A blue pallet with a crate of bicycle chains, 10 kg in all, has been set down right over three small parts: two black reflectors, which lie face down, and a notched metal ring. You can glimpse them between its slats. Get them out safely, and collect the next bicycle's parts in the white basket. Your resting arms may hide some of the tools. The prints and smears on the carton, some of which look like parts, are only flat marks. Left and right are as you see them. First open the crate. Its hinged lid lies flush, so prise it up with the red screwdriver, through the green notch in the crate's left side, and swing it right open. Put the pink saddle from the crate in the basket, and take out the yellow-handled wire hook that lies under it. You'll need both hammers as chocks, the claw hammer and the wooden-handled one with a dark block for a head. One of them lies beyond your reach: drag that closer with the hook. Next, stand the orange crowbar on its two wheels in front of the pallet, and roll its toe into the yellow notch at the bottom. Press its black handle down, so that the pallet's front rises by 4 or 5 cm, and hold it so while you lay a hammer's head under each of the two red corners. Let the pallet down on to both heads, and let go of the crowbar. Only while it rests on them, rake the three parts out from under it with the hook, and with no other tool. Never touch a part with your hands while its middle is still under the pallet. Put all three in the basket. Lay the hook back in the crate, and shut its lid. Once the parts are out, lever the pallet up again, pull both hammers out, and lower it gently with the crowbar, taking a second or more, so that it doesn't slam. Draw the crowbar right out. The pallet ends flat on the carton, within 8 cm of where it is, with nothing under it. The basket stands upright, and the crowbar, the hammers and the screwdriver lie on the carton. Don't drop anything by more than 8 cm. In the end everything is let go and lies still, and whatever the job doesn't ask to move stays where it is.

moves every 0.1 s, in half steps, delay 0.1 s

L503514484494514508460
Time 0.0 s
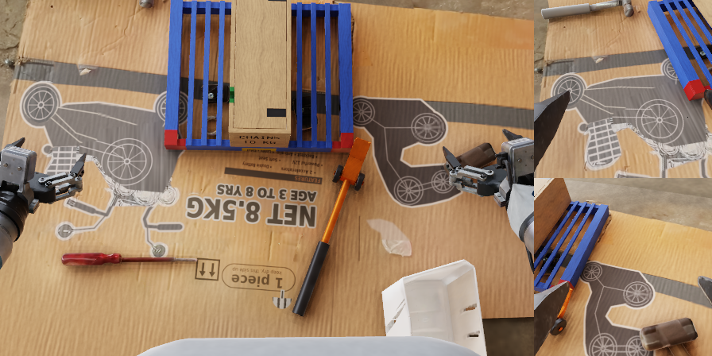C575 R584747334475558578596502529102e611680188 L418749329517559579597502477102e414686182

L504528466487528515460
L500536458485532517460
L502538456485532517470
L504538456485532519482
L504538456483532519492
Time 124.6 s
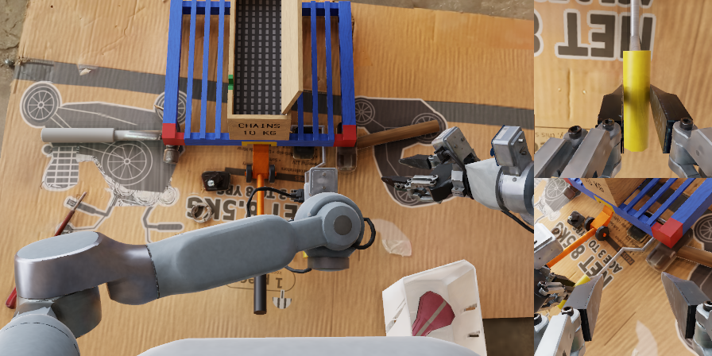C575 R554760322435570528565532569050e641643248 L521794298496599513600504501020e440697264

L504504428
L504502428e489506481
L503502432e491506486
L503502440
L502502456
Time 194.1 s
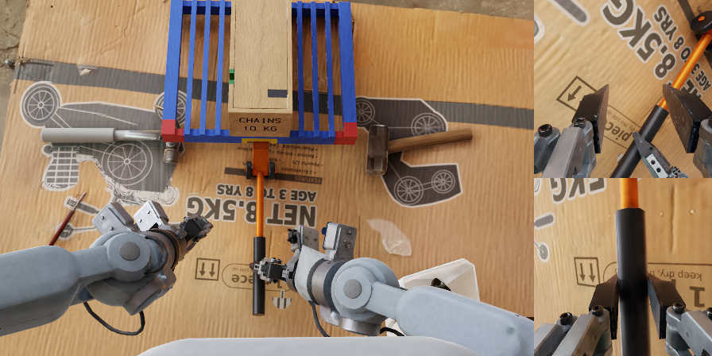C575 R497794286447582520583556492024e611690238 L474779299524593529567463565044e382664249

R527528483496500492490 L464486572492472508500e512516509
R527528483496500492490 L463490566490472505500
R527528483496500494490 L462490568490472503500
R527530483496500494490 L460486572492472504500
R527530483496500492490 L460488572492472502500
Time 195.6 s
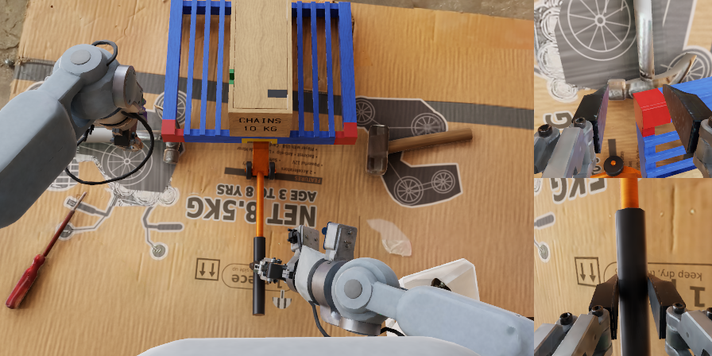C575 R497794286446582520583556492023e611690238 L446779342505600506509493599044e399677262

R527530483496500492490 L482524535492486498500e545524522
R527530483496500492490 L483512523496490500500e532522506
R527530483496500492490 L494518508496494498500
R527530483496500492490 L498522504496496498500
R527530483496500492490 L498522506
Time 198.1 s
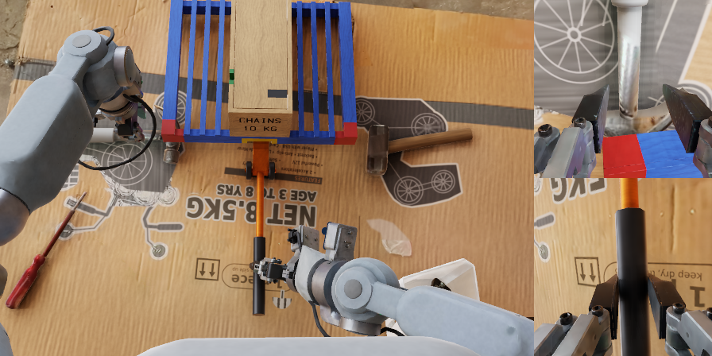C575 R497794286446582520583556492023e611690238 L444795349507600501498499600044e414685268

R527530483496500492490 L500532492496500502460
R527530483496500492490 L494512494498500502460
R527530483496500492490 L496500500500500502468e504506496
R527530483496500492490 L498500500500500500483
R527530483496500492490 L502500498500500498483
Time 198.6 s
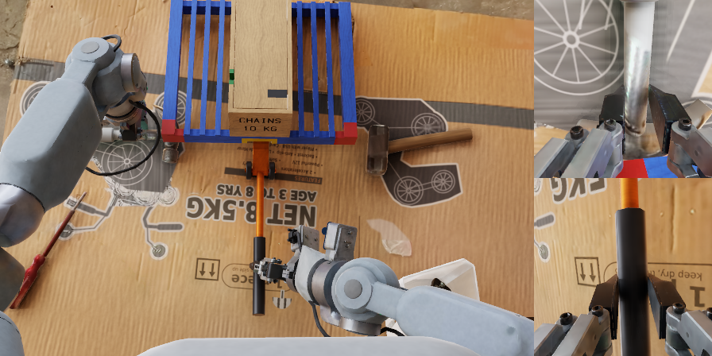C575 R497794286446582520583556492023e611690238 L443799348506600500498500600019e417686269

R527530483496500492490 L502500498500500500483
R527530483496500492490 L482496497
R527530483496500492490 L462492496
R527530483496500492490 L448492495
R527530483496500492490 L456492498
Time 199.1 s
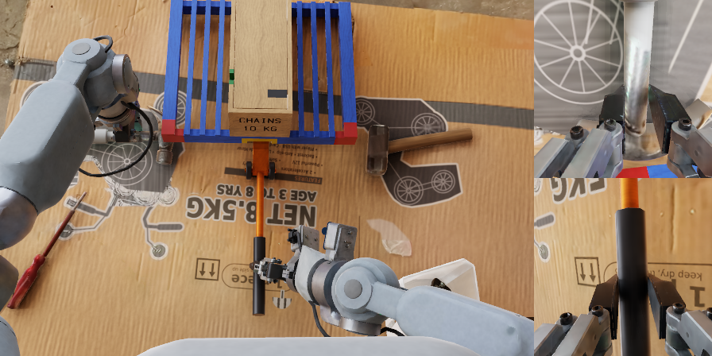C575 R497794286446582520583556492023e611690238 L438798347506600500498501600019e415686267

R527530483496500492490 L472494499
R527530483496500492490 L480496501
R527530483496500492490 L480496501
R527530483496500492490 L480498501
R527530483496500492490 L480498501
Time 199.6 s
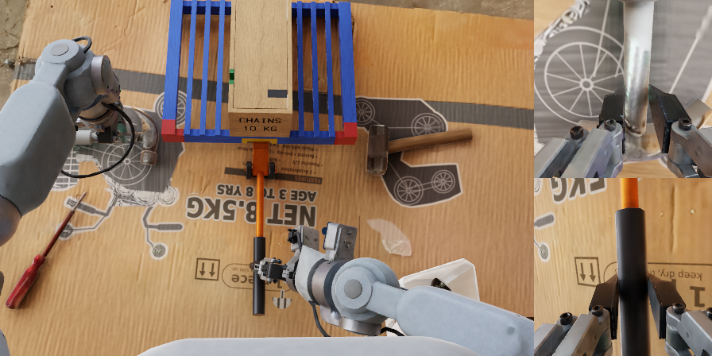C575 R497794286446582520583556492023e611690238 L433798347506600499498501600019e412685266

R527530483496500492490 L482500501
R527530483496500492490 L480500501e502506492
R527530483496500492490 L482498499e502506492
R527530483496500492490 L492498500
R527530483496500492490
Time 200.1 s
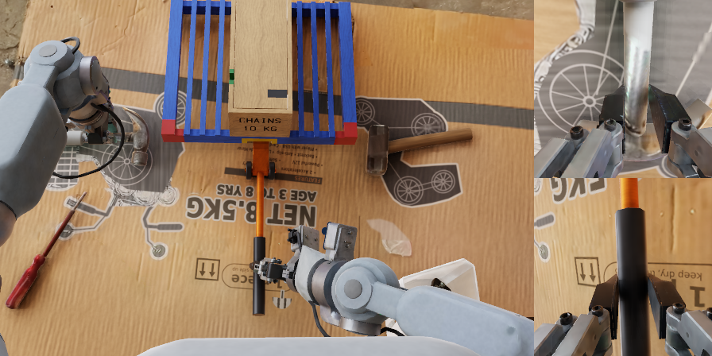C575 R497794286446582520583556492023e611690238 L429798346506600500498501600019e412685265

R527530483496500492490
R527530483496500492490
R527530483496500492490
R527530483496500492490
R527530483496500492490
R527530483496500492490
R527530483496500492490
R527518481488500491490 L500504500
R527506479480500493490 L500508500
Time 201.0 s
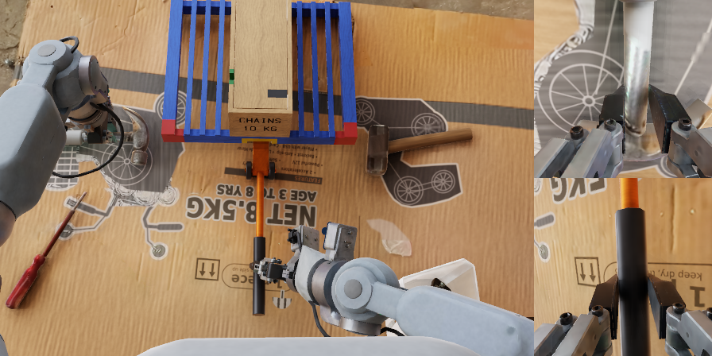C575 R497794286446582519583556491023e611690239 L429798347506600500498500600019e412685265

R527498481478498493490 L500508500500500500523
R529498481478498491490 L500504500500500500523
R529504483480498491490 L498472500500500500519
R529508485484498491490 L498442498500500500506
R529510485484498491490 L498428500
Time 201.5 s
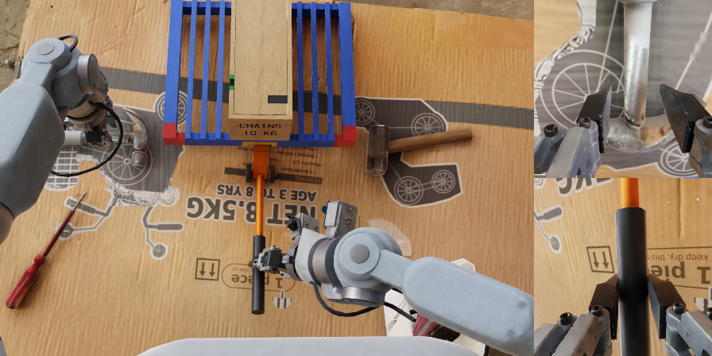C575 R497787285446584506582554483024e612688242 L428794347506600500498501600040e410684264

R529510487484498491490 L495434490
R529510487484498491490 L485438481
R529512487484498491490 L479440475
R529514489484498491490 L477442473
R529514489484498491490 L474444469
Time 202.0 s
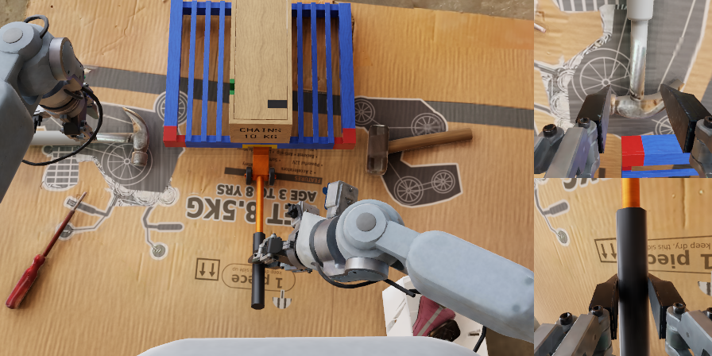C575 R497781286446584496582552478024e611688246 L424777344506600500498500600040e399679258

R529516489485500489490 L470448466
R528514491483500489490 L483472477
R528512493480498491490 L499494490
R528512493482498491490e498488536 L504506492
R528516493482498491490e500486536 L502506492
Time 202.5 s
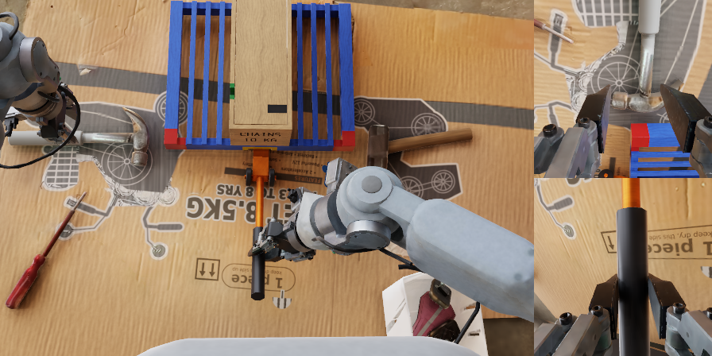C575 R497775288446583484583548471024e610687252 L420768340506600501498499600040e392675253

R528520493486498491490 L502506492
R526522491490498491490 L502506494
R524522491492500492490 L500504496
R522522493492500492490e501490520 L500504496
R520520497492500492490e501488522
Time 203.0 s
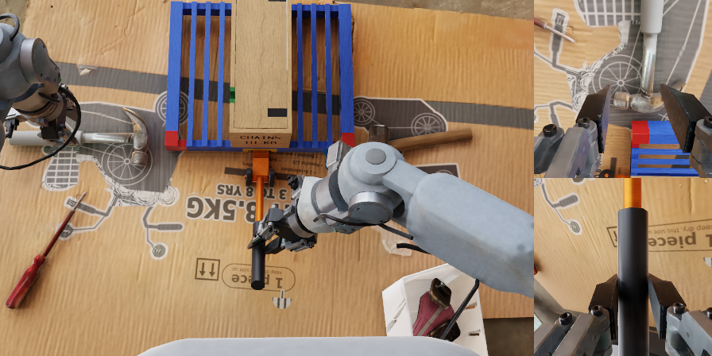C575 R497772290446581478582547468024e609685257 L420768339506600500498500600040e392675253

R518518499494500494490 Le496492506
R516516501496500496490 Le494490506
R512512505 L494496504
R511496515488502495490 L498496504
R511480523478502497490
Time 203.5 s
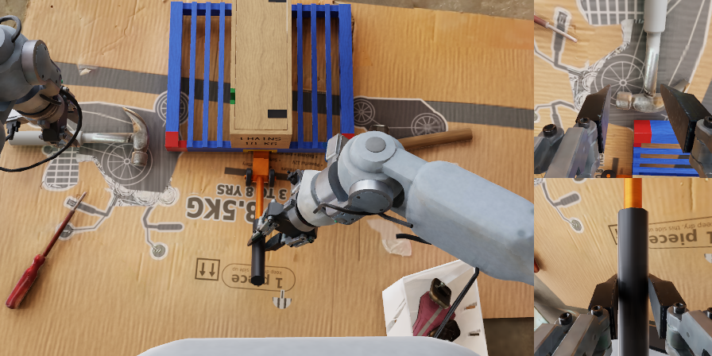C575 R497771291446580474583545466024e609683261 L420769339506600500498500600040e392675253

R504486508488502499490
R503502486
R500506460
R500506454
R502506468
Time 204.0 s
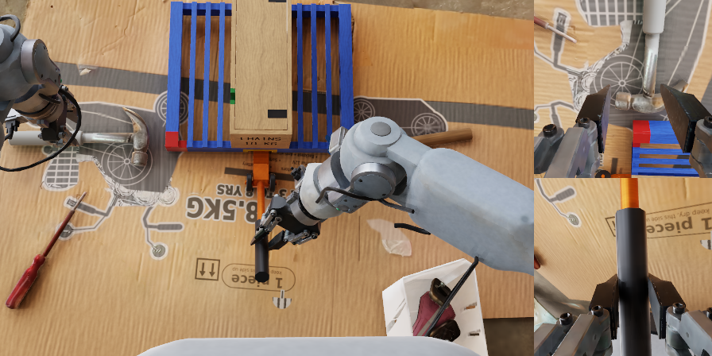C575 R498768289446579470583542462023e609682262 L420769339506600500498500600040e392674253

R501506472
R501506472
R502506470
R501506478
R501506482
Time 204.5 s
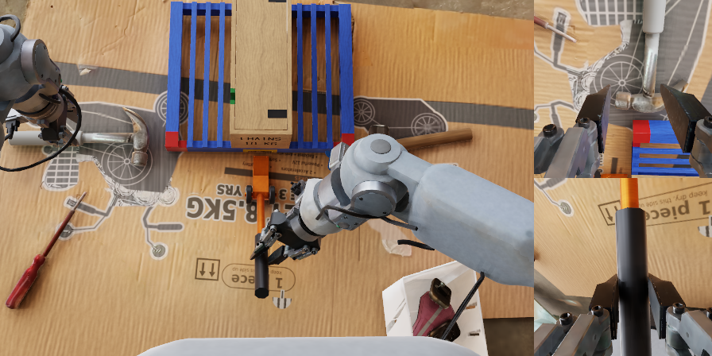C575 R498768284446579470583542462023e611682260 L420769339506600500498500600040e392674253

R501506480
R501506476
R501506476
R501506478
R501506484
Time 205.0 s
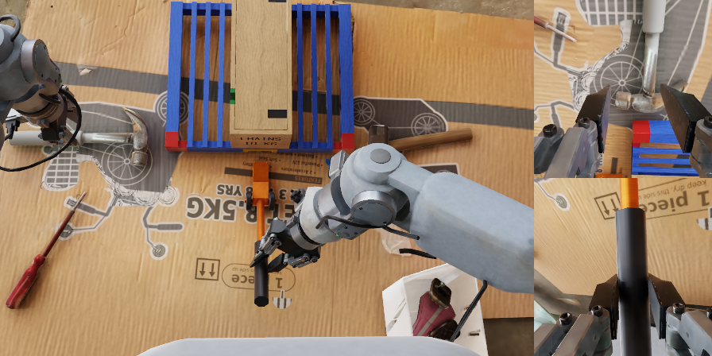C575 R498768281446579470583542462023e612683258 L420769339506600500498500600040e392674253

R503506488
R502506492
R502506492
R502506492
R502506492
R502506494
R502504496
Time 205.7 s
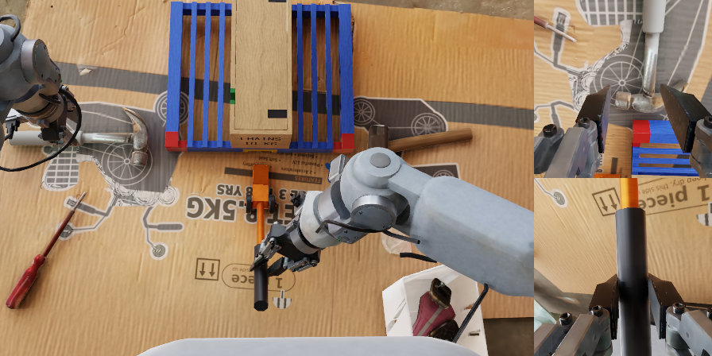C575 R498768280446578469583542462023e612683257 L420769339506600500498500600040e392674253

R502504498
R502504498
hold
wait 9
R505518486514496501490
R510536470528492499490
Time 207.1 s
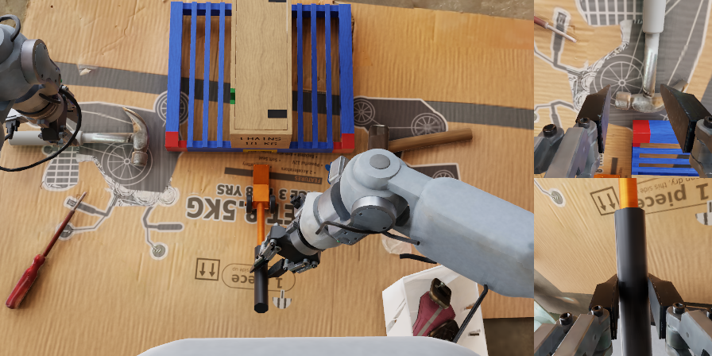C575 R498770280447579471583542464023e612683256 L420769339506600500498500600040e392674253

R510540452530490502490
R508540454530490504490
R508540460530490504490
R508542466530490506490
R508544470530490506490
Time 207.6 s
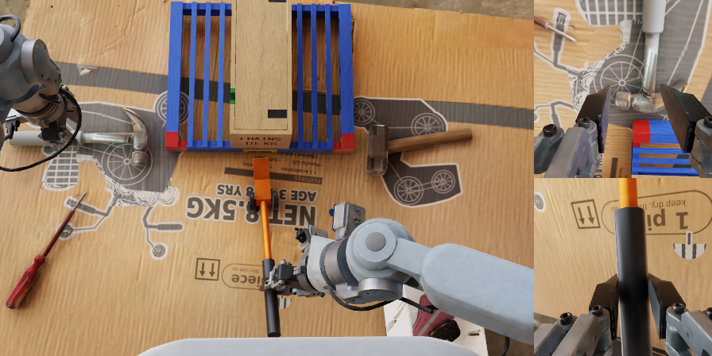C575 R502782273448585492585550485024e617682246 L420769339506600500498500600040e392674253

R507542474526490505490
R503524478514494505490
R503520486512496505490
R502522494516496503490
R502522492514496503490
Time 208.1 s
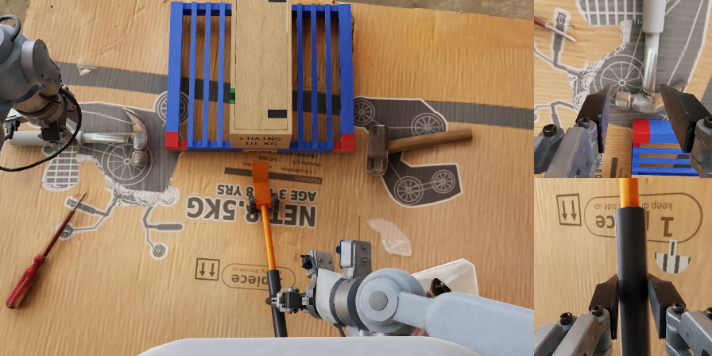C575 R505792270446584506584554500023e620682240 L420769339506600500498500600040e392674253

R498516492512496505490
R496508494506496502490
R494506494504498502490
R492506500508500504490
R492508498508500504490
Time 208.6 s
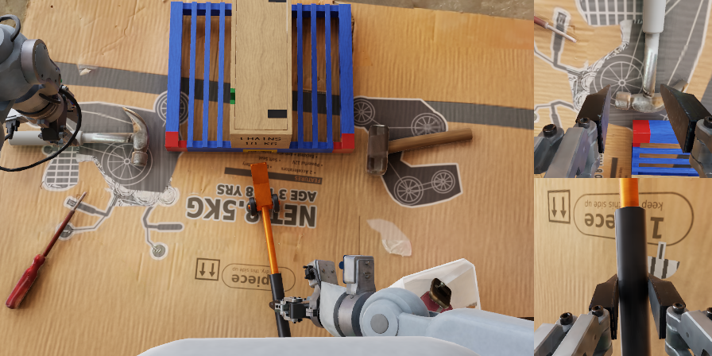C575 R506796269445582513583555508023e619683238 L420769339506600500498500600040e392674253

R492508498508500504490
R490506497506500504490
R490502497
R492496500
R492494500
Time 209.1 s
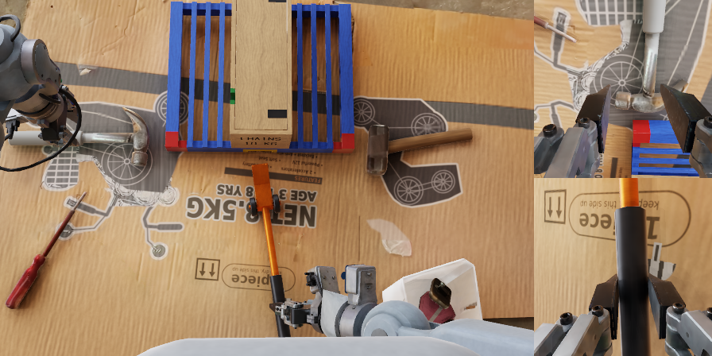C575 R506799269444581517583555510023e619683237 L420769339506600500498500600040e392674253

R492494500
R492494500
R492494500
R492494500
R492496500
R494496500
R494496500
R496496502
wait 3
R500500502
R500502502
R500502502500500498514
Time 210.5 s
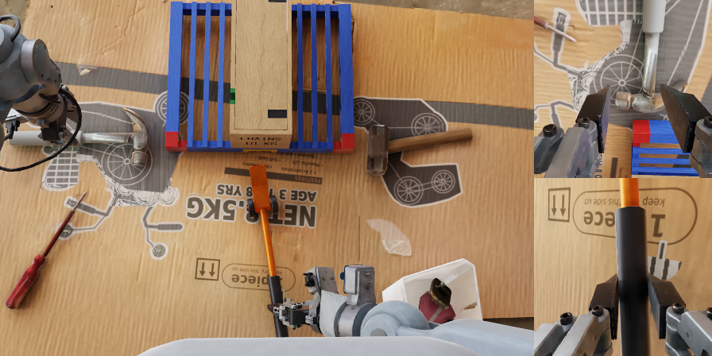C575 R505798268443581516582556510023e619683237 L420769339506600500498500600041e392674253

R502504502500500498514
R502502500500500500512
R504504498
R506506498
R506504498
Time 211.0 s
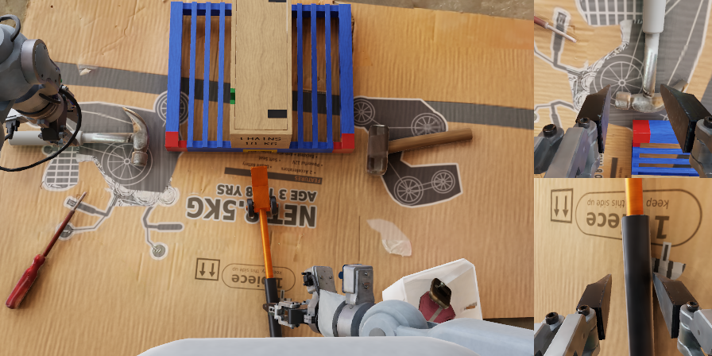C575 R505798269443581516582556510036e619683237 L420769339506600500498500600041e392674253

hold
R516456495
R528412491
R521390517
R508392542
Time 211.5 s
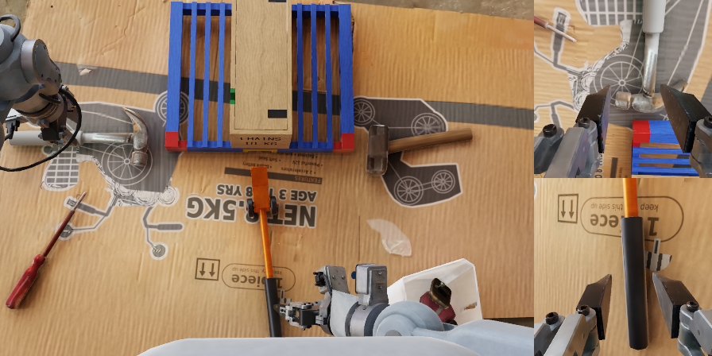C575 R510786268444582515583555509036e625677237 L420769339506600500498500600041e392674253

R504396572e528464505
R502404578e520470507
R497440554
R497476522
hold
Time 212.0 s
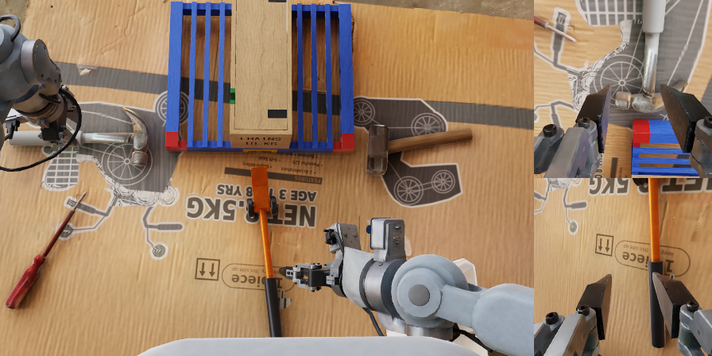C575 R511769281443581517582556510036e630670238 L420769339506600500498500600041e392674253

hold
hold
hold
hold
hold
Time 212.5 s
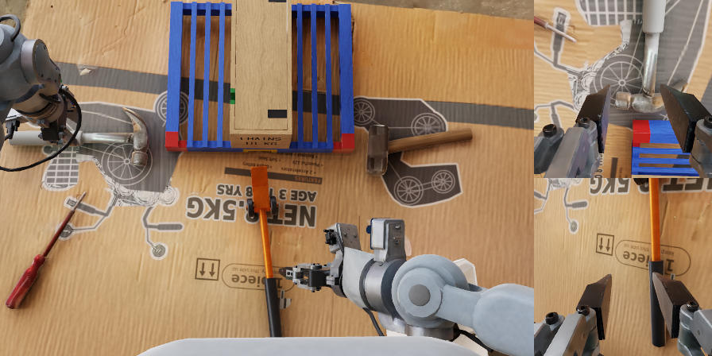C575 R511769281443581516582556510036e631669238 L420769339506600500498500600041e392674253

hold
hold
hold
hold
hold
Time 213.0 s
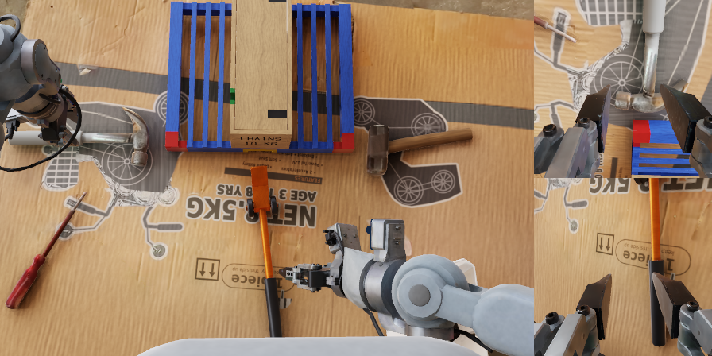C575 R511769281443581516582556510036e631669238 L420769339506600500498500600041e392674253

hold
hold
hold
hold
hold
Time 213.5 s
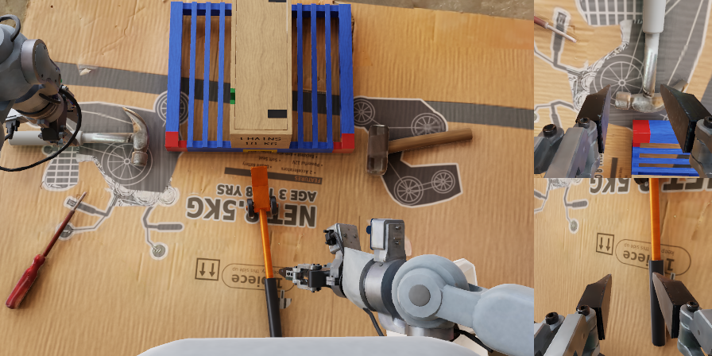C575 R511769281443581516582556510036e631669238 L420769339506600500498500600041e392674253

done
